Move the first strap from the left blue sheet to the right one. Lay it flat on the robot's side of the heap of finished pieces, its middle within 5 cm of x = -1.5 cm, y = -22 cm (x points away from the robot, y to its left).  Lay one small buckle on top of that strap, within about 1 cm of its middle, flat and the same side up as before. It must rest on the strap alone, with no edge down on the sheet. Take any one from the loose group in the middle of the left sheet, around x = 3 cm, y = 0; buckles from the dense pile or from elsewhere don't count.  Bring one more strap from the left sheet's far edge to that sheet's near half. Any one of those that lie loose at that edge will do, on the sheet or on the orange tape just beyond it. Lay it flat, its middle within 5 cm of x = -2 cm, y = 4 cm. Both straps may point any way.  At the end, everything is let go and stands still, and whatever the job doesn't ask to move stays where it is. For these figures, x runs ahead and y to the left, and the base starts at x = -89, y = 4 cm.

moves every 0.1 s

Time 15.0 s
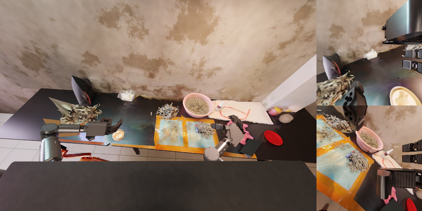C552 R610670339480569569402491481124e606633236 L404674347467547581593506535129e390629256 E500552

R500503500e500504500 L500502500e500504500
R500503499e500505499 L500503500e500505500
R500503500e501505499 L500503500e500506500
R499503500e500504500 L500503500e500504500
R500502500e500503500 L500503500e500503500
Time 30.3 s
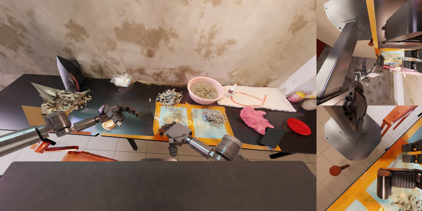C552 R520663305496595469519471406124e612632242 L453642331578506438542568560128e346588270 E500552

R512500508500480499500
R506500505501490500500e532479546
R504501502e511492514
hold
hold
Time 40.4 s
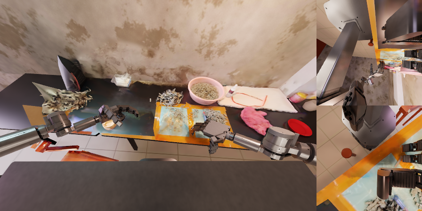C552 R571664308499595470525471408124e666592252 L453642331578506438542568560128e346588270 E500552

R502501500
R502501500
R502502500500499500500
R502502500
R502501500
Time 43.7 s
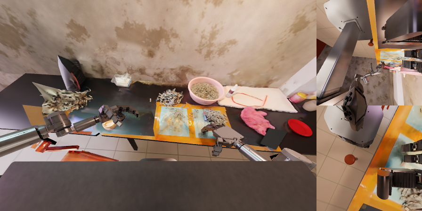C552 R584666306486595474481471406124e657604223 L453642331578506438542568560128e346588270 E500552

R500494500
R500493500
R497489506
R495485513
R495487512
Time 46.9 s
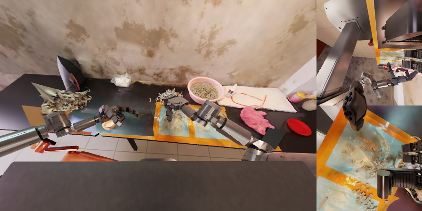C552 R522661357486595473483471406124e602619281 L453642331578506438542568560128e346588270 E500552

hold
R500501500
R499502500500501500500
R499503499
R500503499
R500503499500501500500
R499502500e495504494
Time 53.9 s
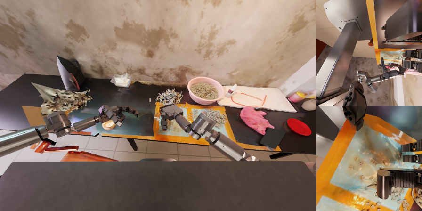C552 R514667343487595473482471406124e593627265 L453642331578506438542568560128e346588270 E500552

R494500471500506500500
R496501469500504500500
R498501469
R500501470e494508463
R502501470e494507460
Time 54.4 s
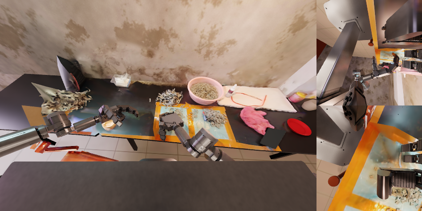C552 R512667327486596474478472407124e589631248 L453642331578506438542568560128e346588270 E500552

R503501469
R505501469
R506501473
R506502476e497500463
R504501484e492498466
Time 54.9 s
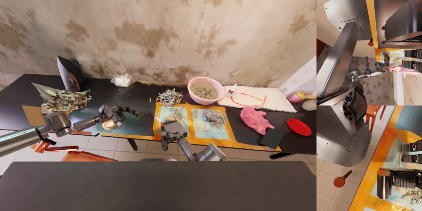C552 R515667313485596474478472407124e589633232 L453642331578506438542568560128e346588270 E500552

R501501490
R499496500
R497491507
R498494505e489498495
R500498501e492498491
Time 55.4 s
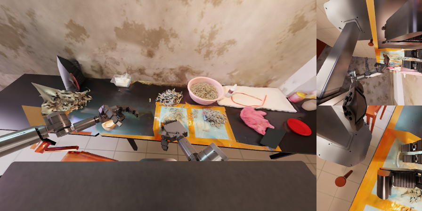C552 R515665312486595474478471407124e586632228 L453642331578506438542568560128e346588270 E500552

hold
hold
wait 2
R500497500 L504500500
R500494500 L507501500
R502487503502501500500e491497492 L516502500
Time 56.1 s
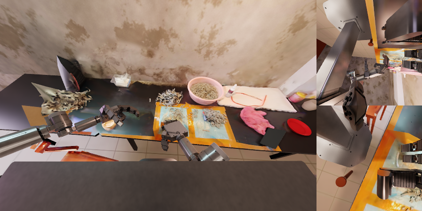C552 R515663313486595474478471407124e585632227 L455643331578506438542568560128e348590270 E500552

R504482507504501500500e490497490 L524503500500499499500
R510488518512501499493 L533504499
R517495528519501497493 L539506499500498499500
R522498532521500495496 L542505499500498498500
R522499532522500495495 L543506498
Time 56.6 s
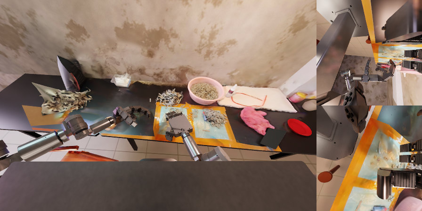C552 R523657326488599503475500403110e588631223 L475644331580505440542567561129e360605269 E500552

R522500533522501495496e492494482 L544505499499499498500
R521501531520501494495e494497492 L543505500499498498500
R513500518512500495500 L524503499
R515498520514500495495 L525503499500499499500
R519499530520501496495 L538505500500498499500
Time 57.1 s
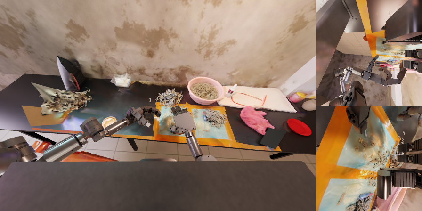C552 R531658340493594534475532409099e591632226 L493647332582503442541566562129e376617268 E500552

R523499535523501493495 L541510497
R521500534522501494495 L537516496
R508508523514501496500 L527518495
R495515513507501498500 L518519494
R492512506 L511514496
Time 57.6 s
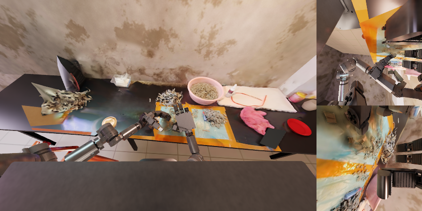C552 R536663352500582558476556421092e597633246 L508655329582502443542566562129e393623264 E500552

R495506503 L507508497
R498503502 L503504499
Re497500496
Re498501495
hold
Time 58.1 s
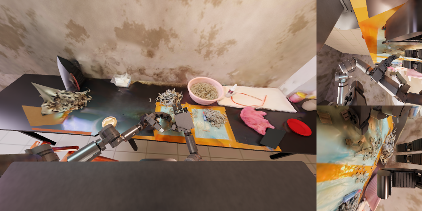C552 R535663353500581559476557421092e594632247 L509657329582502443542566562129e395623263 E500552

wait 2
R500501499 L500501499
R500501498 L500502498
R500502498 L501502498
R501502498 L501501499
R501501499 L501501499
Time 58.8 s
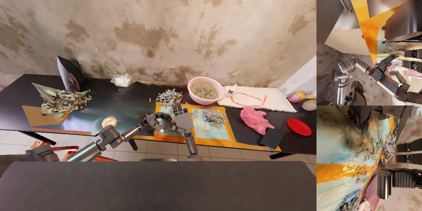C552 R535664352500581558476557421092e594632247 L510657328582502443542566562129e395624263 E500552

R500502500 L500502499
R500502500 L500502500
R500502500 L500502500
R500502500 L500502500
R500502500 L500502500
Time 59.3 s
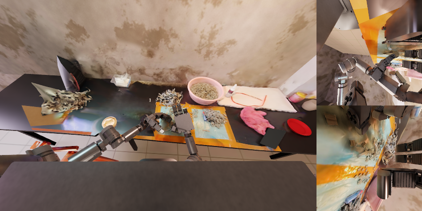C552 R535665352500581558476556421092e594632247 L510658328582502443542566562129e396624263 E500552

R500502500 L500502500
R500503500 L500503500
R500502500 L501502500
L500500500
L500500500
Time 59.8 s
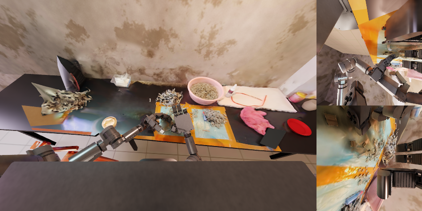C552 R535665352500581558476557421092e593632248 L510659328582502443542566562129e396624262 E500552

hold
hold
hold
R500501500 L500501500
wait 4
L500500499
L500500498
L499501498
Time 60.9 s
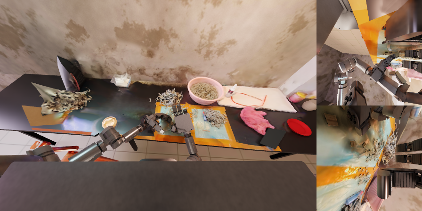C552 R535665352500581559476557421092e593632248 L510659328582502443542566562129e396624262 E500552

hold
hold
L500502499
L500502499
L500502500
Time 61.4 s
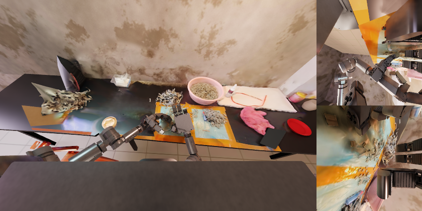C552 R535665352500581559476557421092e593632248 L510659328582502443542566563129e396624262 E500552

L500500500
L500500500
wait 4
R498501500 L501500498
R496502499 L501501495
R492501501 L502501496
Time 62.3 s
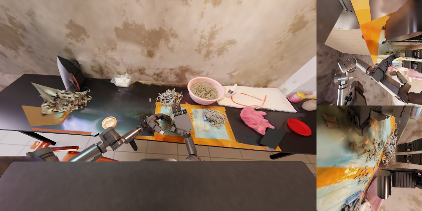C552 R534666352500581559476557422090e592632248 L510659327582502443542565563129e397625261 E500552

R490501503 L504501498
R493500502 L504500498
R497500501 L503500498
R498500500 L503500499
R498500500 L503500499
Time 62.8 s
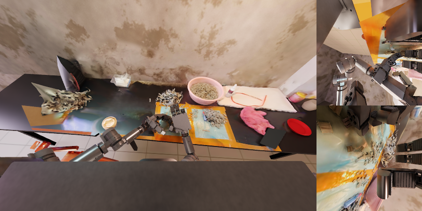C552 R532666353501581559476557422090e590631250 L511660327582502443542565563128e398625260 E500552

R497501500 L502500499
R497500500 L503500499
R498500500 L502500499
hold
hold
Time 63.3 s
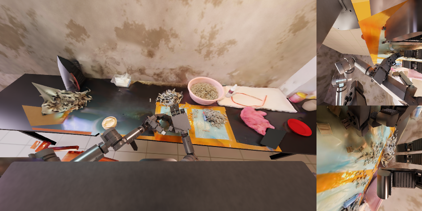C552 R531666353502581559476558422089e589631250 L512660327582503443541565563128e399625260 E500552

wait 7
R499493500e500493500 L501493499e500493499
R499488500e500488500 L501488499e500488499
R498491500e500491500 L500491499e500492499
R498497500e500497500 L500497499e500498500
Re500500500 Le500500500
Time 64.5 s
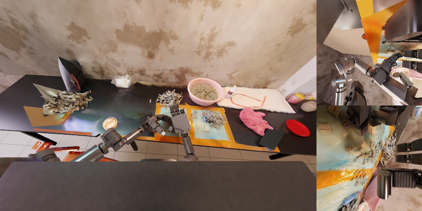C552 R531667353502581558476557421092e589631250 L512661326582503443541566563128e399625259 E500552

Re500500500 Le500500500
Re500500500 Le500500500
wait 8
R499496499e500497500 L501496500e500497500
R499496499e500497500 L501497500e500497500
R499499500e498496501 Le501497500
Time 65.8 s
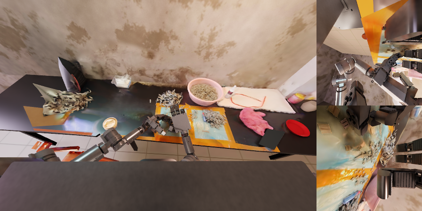C552 R532666353502581558476557421093e589631250 L512660326582503443541566563128e399625260 E500552

Re498496502 Le501497500
R498499500e498496502 Le501497499
R498498500e498496501 Le501497499
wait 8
L500498500
L500497499
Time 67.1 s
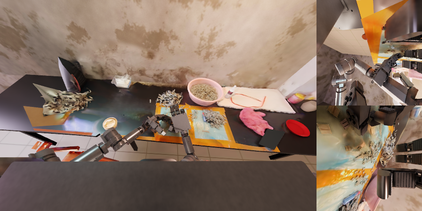C552 R531666353502581558476557421093e589631250 L512661326582503443541567563128e399625260 E500552

L501498499
L501498500
L501498500
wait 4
B500496495
B501493489
B501490484
B502488481
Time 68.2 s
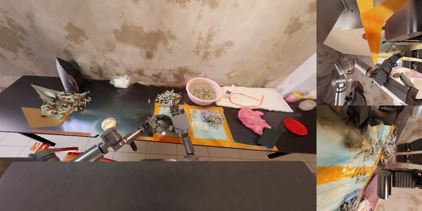C552 R531666353502581558476557421093e589631250 L512660326582503443540567563128e399625260 E500552

B502488479
B502488479
B502488478
B502488478
B503488478
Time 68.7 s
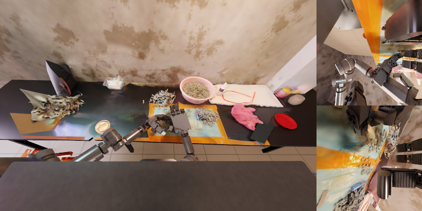C552 R531666353502581558476557421093e589631250 L512660326582503443540567563128e399625260 E500552

B503488478
B503487478
B503487478
B502487478
B502488478
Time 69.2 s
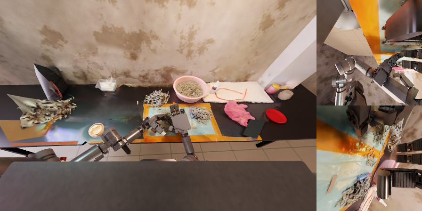C552 R531666353502581558476557421092e589631250 L512660326582503443540567563128e399625260 E500552

B502488478
B503488478
B503488478
B503487478
B503487478
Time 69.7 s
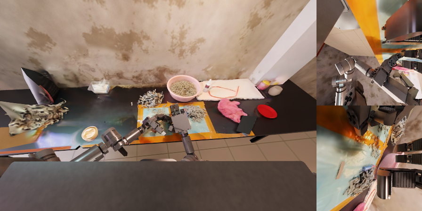C552 R531666353502581558476557421092e589631250 L512660326582504443540567563128e398625260 E500552

B503487478
B503488478
B503488478
B502488478
B502488478
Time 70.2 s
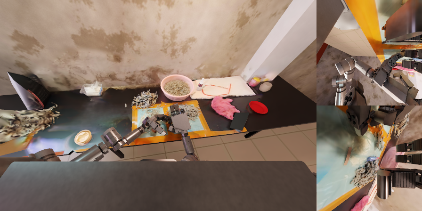C552 R531666353502581558476557421092e589631250 L512660326582504443540567563128e399625260 E500552

B503487478
B503488478
B503488478
B503488478
B502487478
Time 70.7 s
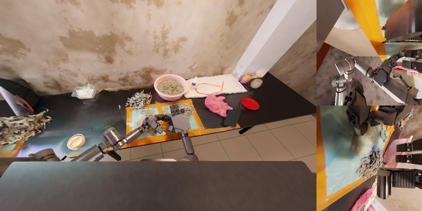C552 R531666353502581558476557421092e589631250 L512660326582504443540567563128e399625260 E500552

B502487478
B502487478
B502488479
B502491484
B501494490
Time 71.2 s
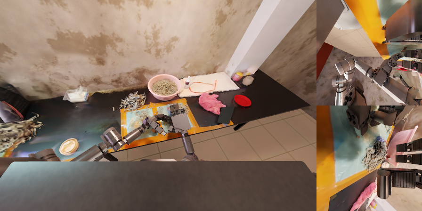C552 R531666353502581558476557421092e589631250 L512660326582504443540567563128e398625259 E500552

B501497494
hold
hold
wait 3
B503499500
B505500500
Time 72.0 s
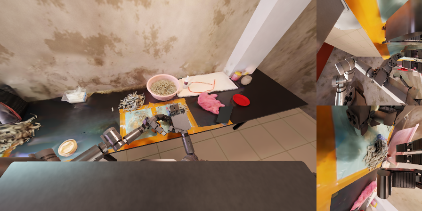C552 R531666353502581558476557421092e589631250 L512660326582504443540567563128e399625260 E500552

B505500500
hold
hold
hold
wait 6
R500500500 L499499500
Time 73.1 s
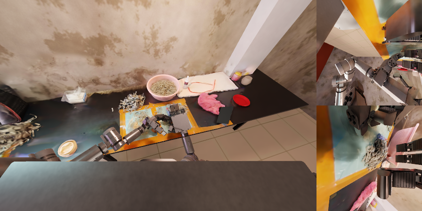C552 R531666353502581558476557421092e589631250 L512660326582503443540567563128e398625260 E500552

R501500500 L498500501
R502500500 L498500502
R502501499 L498500501
R502501499 L497500502
R502501500 L497501502
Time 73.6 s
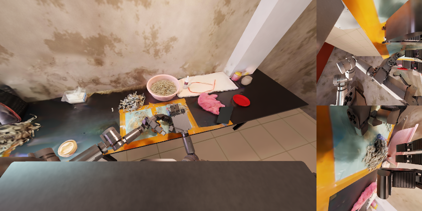C552 R532666353500581558476556421092e590631249 L511660326582502443542566562129e397625260 E500552

R503500500 L497500502
R504500499 L497500501
R505498498 L495498502
R507496497e505502488 L493496502
R511489492e512503479 L488490499
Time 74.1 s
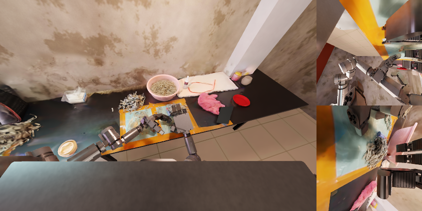C552 R535664352500581559476557421092e593632246 L508659327582502443542566562129e394624261 E500552

R513482488 L484485495
R516478482 L479484491
R518475478 L475483488
R514481481 L478487491
R510487486 L483492494
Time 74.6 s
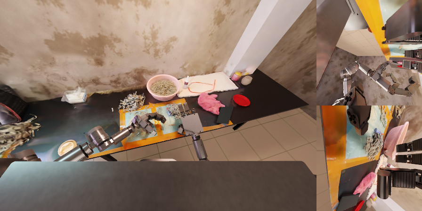C552 R543653343500581559476557421092e603633232 L498650322582502443542566562129e382623258 E500552

R505493494 L492496497
R501499498 L498500499
hold
hold
hold
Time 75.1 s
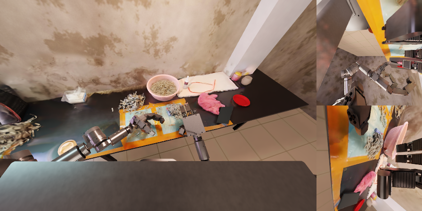C552 R544652342500581558476557421092e604633230 L496650322582503443542566562129e380623257 E500552

hold
hold
hold
hold
hold
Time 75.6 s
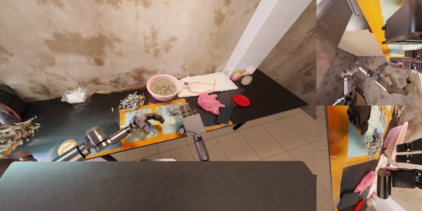C552 R544652342500581558476557421092e604633230 L496650322582503443542566562129e380623257 E500552

hold
hold
hold
hold
hold
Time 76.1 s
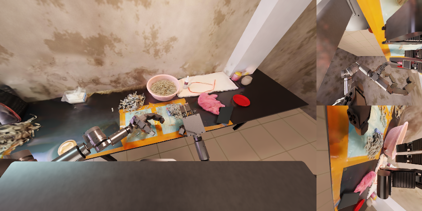C552 R544652342500581558476557421092e604633230 L496650322582503443542566562129e380623257 E500552

done
